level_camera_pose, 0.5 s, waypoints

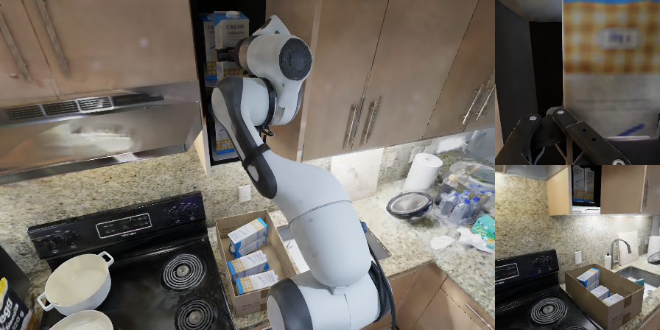R -45 185 817, -37 17 91, -93 -3 -37, 67. Camera 1198, 0 57 82, 100 1 0
R489546454463517591407497463067

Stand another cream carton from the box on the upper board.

R486542458463511592407500463028
